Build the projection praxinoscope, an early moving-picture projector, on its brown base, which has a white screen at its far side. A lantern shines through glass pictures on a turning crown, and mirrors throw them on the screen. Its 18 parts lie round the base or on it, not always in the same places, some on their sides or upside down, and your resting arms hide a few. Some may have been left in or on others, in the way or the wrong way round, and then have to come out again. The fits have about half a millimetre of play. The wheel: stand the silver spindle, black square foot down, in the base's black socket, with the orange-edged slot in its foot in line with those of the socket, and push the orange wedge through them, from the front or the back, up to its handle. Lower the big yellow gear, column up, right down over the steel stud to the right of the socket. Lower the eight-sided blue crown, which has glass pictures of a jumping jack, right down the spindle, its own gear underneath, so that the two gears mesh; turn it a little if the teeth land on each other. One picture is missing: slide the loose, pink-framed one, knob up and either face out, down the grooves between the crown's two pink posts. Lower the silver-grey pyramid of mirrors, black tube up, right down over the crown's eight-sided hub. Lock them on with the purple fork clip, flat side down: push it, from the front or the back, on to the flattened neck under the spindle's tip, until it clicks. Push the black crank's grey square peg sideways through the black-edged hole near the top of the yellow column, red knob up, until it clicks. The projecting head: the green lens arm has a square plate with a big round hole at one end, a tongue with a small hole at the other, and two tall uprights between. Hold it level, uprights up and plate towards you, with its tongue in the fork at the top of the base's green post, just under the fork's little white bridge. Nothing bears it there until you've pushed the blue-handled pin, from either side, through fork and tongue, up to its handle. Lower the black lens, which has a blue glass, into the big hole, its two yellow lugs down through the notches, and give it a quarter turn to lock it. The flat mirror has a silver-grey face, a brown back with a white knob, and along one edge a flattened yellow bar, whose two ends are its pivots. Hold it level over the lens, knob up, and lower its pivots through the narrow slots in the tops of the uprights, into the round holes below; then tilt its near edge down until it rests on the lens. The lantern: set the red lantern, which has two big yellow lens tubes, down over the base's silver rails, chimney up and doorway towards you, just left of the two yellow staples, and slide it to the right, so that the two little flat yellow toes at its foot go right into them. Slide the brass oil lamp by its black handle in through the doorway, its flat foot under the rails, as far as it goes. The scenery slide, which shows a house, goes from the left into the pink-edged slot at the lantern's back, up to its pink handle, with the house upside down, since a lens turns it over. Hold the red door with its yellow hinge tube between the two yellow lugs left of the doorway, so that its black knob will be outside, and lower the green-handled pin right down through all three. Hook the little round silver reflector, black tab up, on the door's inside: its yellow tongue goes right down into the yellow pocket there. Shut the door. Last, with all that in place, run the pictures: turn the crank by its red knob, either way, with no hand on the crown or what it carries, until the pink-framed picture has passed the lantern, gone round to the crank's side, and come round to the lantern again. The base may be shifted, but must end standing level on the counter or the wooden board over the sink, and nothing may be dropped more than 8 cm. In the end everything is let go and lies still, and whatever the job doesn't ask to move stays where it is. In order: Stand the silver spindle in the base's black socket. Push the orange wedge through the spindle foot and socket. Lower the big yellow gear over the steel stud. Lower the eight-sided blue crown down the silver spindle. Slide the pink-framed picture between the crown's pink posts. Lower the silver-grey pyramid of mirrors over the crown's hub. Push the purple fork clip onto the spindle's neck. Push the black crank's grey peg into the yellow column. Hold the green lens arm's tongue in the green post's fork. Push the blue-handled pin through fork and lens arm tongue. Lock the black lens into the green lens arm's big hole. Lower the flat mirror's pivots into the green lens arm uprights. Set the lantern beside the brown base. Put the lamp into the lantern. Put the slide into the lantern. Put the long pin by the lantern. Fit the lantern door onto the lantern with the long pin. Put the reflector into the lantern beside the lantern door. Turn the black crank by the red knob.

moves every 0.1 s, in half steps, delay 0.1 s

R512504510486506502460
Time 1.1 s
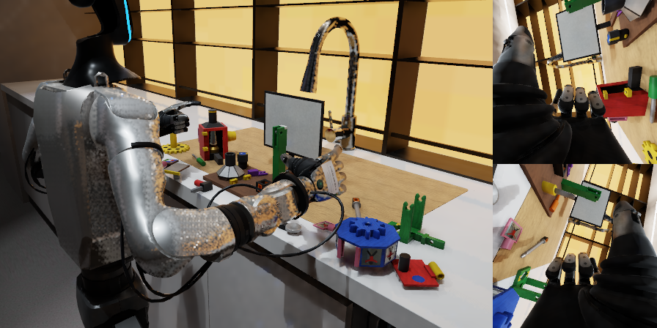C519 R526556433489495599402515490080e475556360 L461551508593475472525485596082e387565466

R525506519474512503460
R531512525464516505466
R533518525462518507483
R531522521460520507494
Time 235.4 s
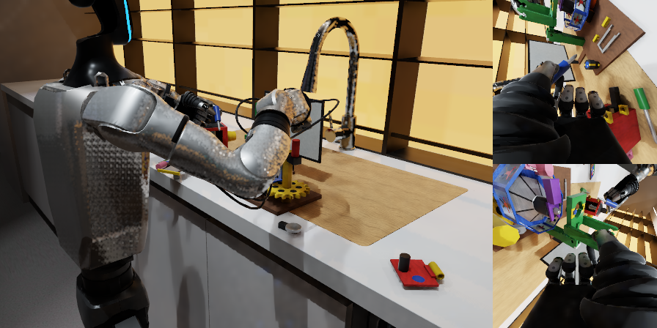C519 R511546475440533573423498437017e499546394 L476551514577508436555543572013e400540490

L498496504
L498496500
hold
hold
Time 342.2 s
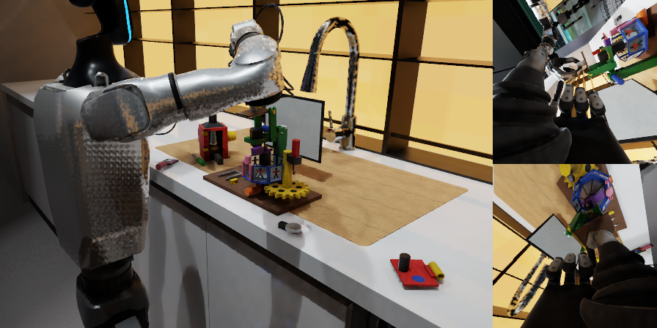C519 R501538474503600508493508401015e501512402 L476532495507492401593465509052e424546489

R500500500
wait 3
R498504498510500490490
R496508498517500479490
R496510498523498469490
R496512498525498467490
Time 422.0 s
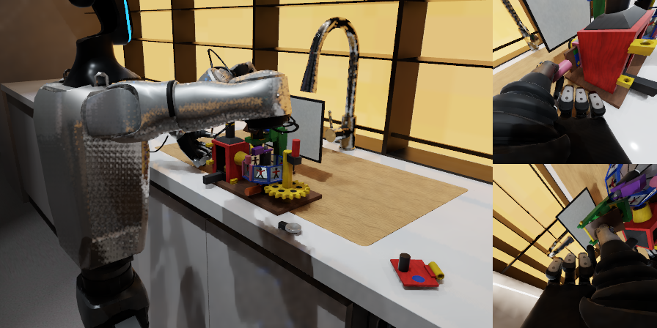C519 R501537470552571548510551414025e503519392 L479572516598485510515599507014e419561481

L508500492e518506491
L506500494
L506498492
L508498492
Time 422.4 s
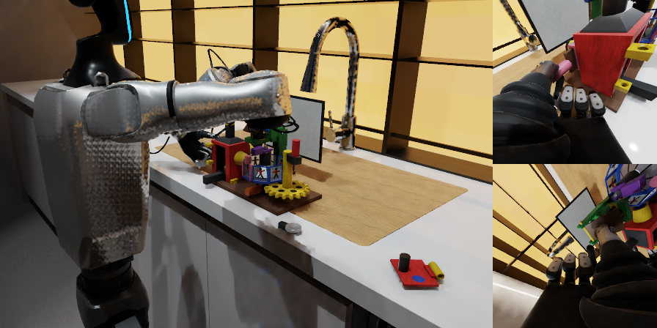C519 R501537470552571548510551414025e503519392 L480572515598484511515599507014e421562479

L510498492
L510498490
L510500490
L508498490
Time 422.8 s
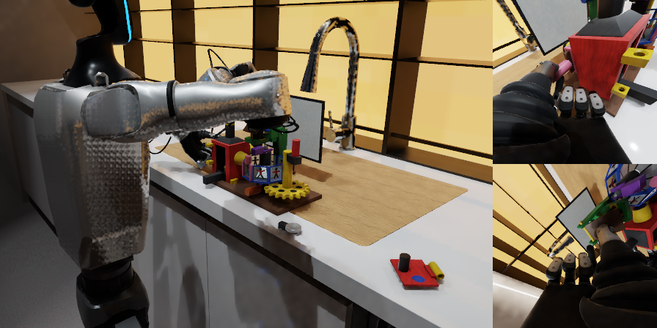C519 R501537470552571548510551414025e503519392 L482572513598485511515599507014e422563478

L510500490
L508500492
L506500494
L504500496
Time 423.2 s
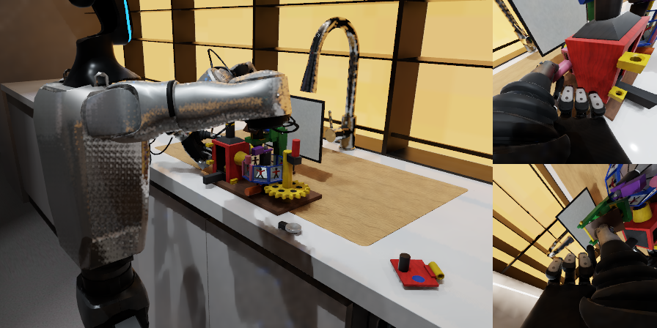C519 R501537470552571548510551414025e503519392 L483572512598484511515599507014e423563477

L504500496
L504500496
L504500496
L504500496
hold
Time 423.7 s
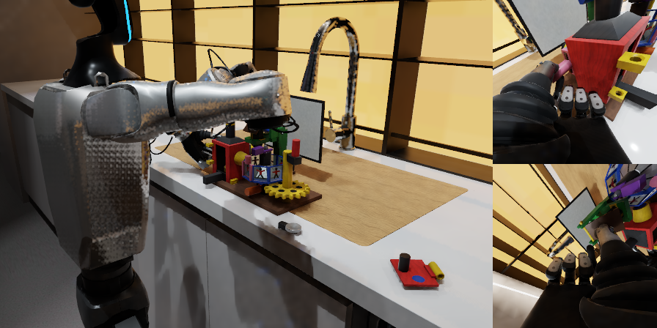C519 R501537470552571548510551414025e503519392 L483572512598485511515599508014e423563477

L500500498498500500517
L500500498498500500517
L498500502498500500510
L492500510
L485500519
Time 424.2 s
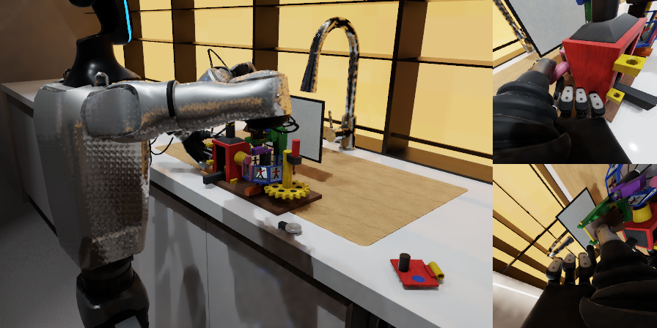C519 R501537470552571548510551414025e503519392 L483572512598485510515599507023e423563477

L483500525
L485500521
L487502518
L487500516
